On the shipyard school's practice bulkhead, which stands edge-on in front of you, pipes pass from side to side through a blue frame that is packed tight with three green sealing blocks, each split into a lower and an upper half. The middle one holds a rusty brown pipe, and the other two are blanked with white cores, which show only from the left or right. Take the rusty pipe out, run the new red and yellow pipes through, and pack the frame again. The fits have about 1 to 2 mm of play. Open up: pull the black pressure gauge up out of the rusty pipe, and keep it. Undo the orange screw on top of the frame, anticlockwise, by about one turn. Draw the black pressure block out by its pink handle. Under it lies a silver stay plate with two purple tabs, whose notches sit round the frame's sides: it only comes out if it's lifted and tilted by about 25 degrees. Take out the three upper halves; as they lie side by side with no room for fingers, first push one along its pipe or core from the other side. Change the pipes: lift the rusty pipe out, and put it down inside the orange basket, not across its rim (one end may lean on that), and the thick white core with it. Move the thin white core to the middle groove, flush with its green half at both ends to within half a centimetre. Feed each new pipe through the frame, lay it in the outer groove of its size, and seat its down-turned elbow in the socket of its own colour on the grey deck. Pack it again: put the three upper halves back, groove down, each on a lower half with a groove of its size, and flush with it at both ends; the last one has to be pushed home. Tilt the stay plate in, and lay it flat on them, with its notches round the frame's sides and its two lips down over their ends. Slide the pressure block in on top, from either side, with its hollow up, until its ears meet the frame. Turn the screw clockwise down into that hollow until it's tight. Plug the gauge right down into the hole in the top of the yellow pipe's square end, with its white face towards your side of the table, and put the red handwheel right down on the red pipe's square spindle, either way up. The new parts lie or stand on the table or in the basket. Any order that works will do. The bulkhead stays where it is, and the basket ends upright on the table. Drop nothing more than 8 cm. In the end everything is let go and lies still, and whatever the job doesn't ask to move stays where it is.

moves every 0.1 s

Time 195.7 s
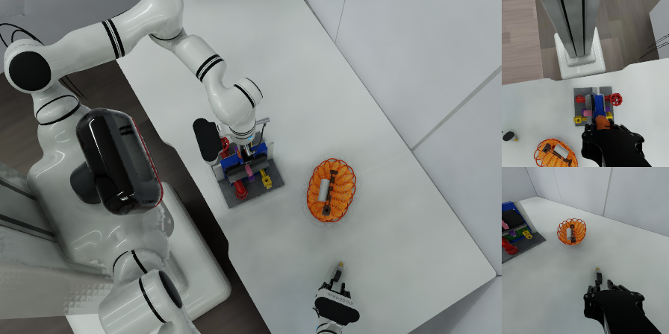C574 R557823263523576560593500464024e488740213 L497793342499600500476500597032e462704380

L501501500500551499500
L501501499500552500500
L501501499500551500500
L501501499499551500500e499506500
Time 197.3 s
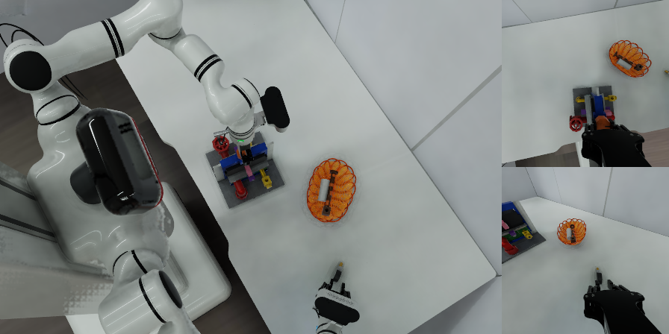C574 R557823263523576560593500464024e488740213 L497795342500600500521500402032e461705381

L500501499500551500500e500506499
L500501500500551500500e499507499
L499502500499550500500
L500501500499551500500
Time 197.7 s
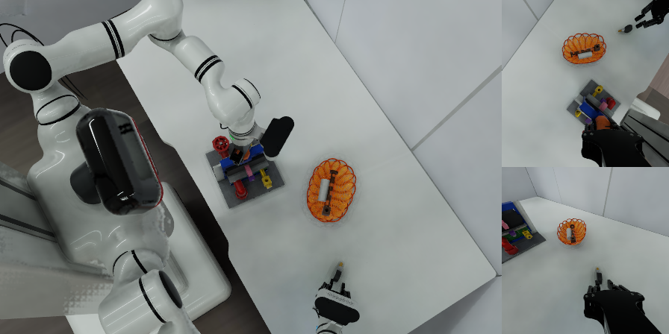C574 R557823263523576560593500464024e488740213 L497795342500600500445500416032e461706380

L500501500500551500500
L500501500500550500500
L501501500500551500500
L501501501500551500500e500505498
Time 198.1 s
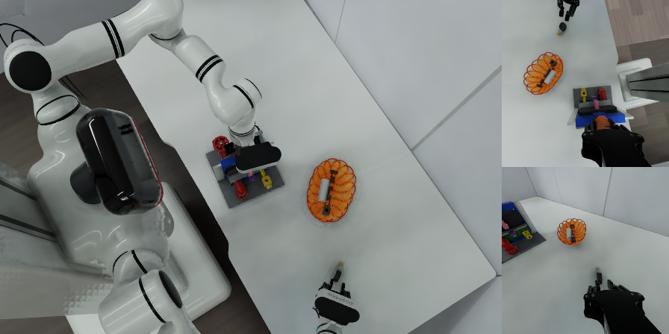C574 R557823263523576560593500464024e488740213 L497795342500600499402500480032e461705380

L501501501500536500500e499506499
L500501501500521500500
L501501501501518500500
L501501501501519500500
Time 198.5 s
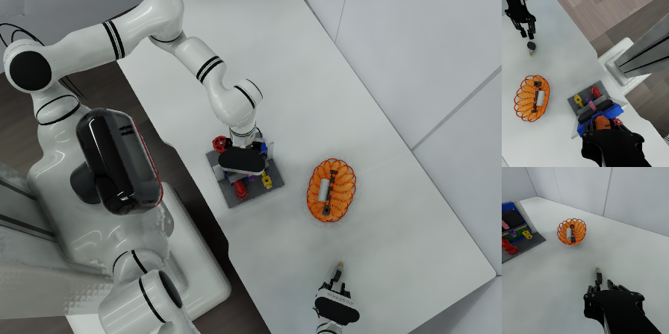C574 R557823263523576560593500464024e488740213 L497795342499600500401499516034e461706380

L501501501500511499500
L501501501500503499506
hold
hold
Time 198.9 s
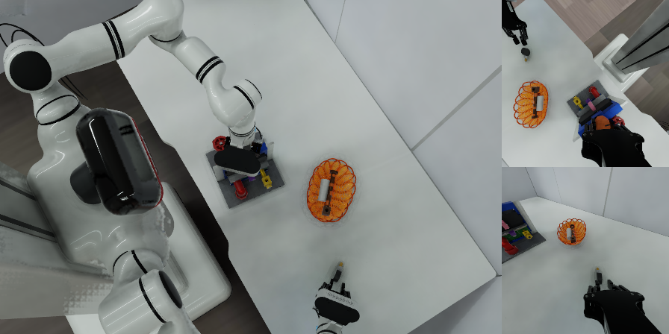C574 R557823263523576560593500464024e489740214 L497795342500600500403500522035e461706380

hold
R502506505 L501500501500500500490
R504511510500499500500
R504514515501497500500
R504514516501497500500
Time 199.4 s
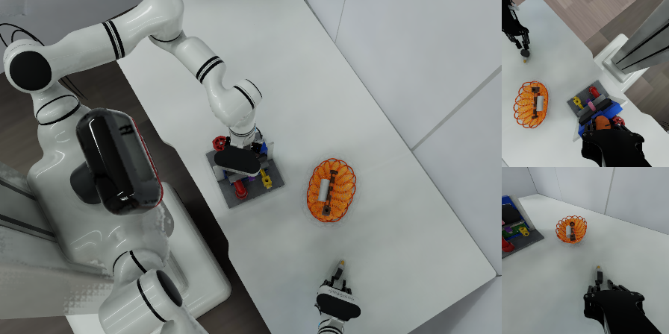C574 R559828265522576561594500466024e492741218 L497795342500600499403500523034e461706380

R504511514
R503508513
R501505507
R500502504
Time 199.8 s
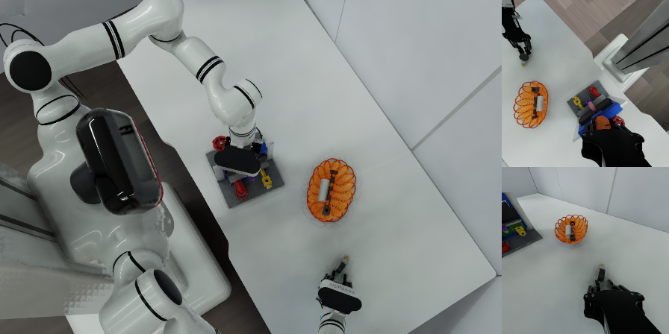C574 R560831269522576561594500467024e495742221 L497795342499600499403500523034e461706380

R500500502500500500477 L500500501500500500514
R500500502500499500477 L500500501500500500510
R499501501500499500488 L500500500500500500507
hold
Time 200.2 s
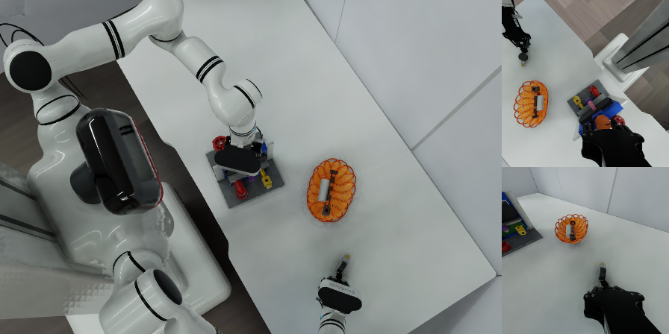C574 R560831269521576561594500467000e495742222 L497795342500600500403500523043e461706380

hold
hold
R499489501500503502500 L499494500
R498478502500505504500 L499489502
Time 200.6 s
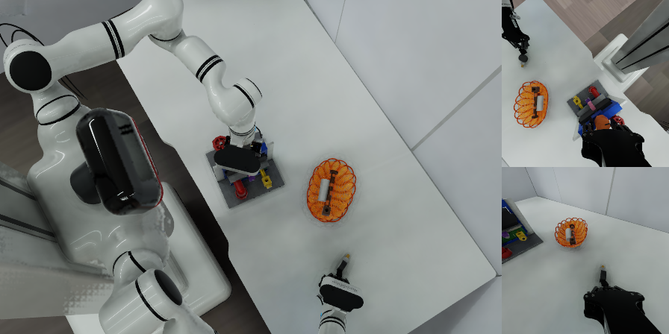C574 R560827271521576562593503464000e494741220 L497794342499600499403500523043e461705380

R498485499499509507500 L499485505
R496497497498513510500 L498485506
R496500500498514511500 L497486508
R497499501498515511500 L496486510
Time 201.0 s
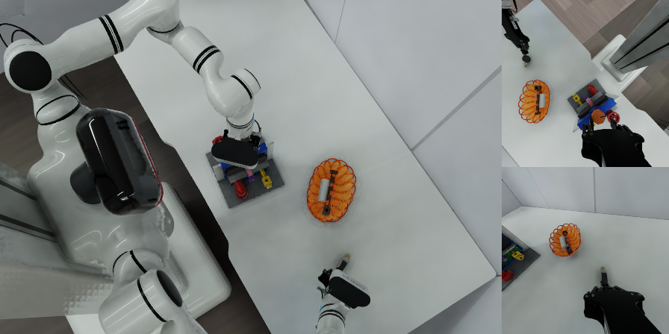C574 R558824272521580557582517446000e492741216 L496789345500600499403500523043e460702383

R497499501498514510500 L494487513
R496500501498514510500 L493488515
R497500501498514511500 L493489517
R497499502499514511500 L493489518
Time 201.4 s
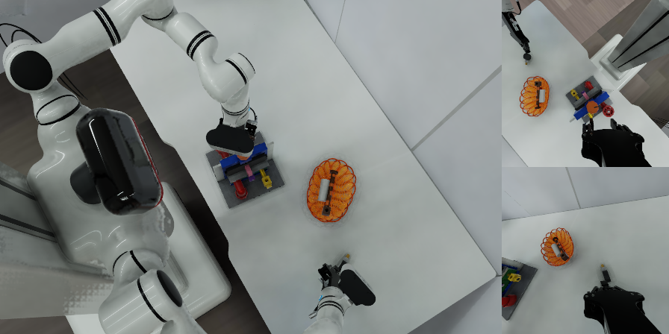C574 R557824273519584551564529429000e492740216 L494784350500600499403500523043e458699388

R498498503499514511500 L495494512
R497499503498514511500 L498498505
R497498503498513510500e505502506
R497498503499513510500e505502507
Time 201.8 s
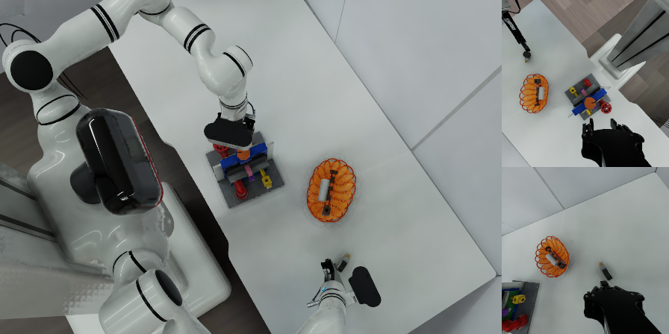C574 R555823274516587546541537416000e494739218 L493783353500600500403500523043e456698390

R495499505500514511500
R495499506499514512500
R494498507499514512500
R494498509499514511500
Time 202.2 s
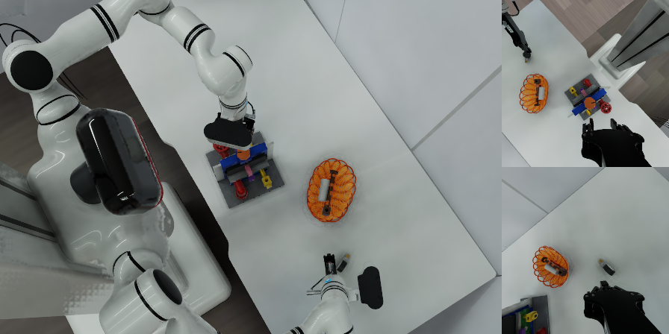C574 R553823277510590543514541410000e497739220 L493783353500600500403500523043e456698390

R490497512499514511500
R487495517499514511500
R483493522500513511500
R481492525500513511500
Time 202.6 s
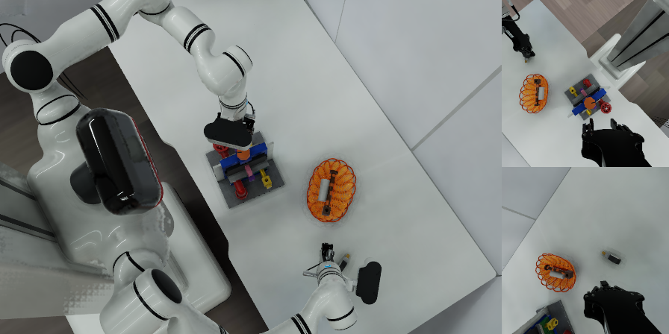C574 R548820284504591540486541410000e499740224 L493783353500600500403500523043e456698390

R479492527499514511500
R478492528499514511500
R477492529500513511500
R477491528500513512500
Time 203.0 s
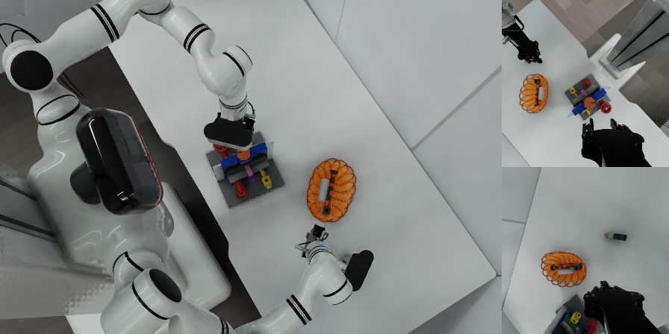C574 R539817295498592540459535416000e500742229 L493783353500600500403500523043e456698390

R477491529499513512500
R478491529499514511500
R478490530500514511500
R477491529500514511500
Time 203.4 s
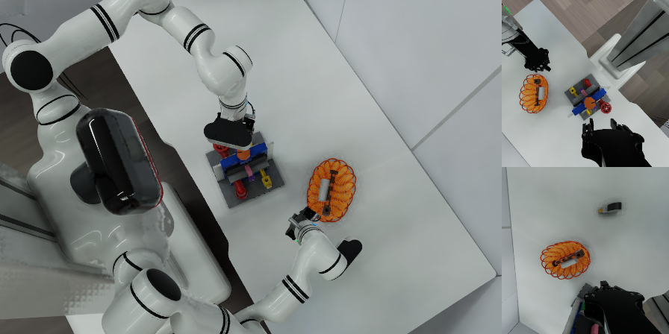C574 R530813306491591540436525428000e501744237 L493783353500600500403500523043e456698390

R477490529500513511500
R477491529500513511500
R478491530500514511500
R478491528500513511500
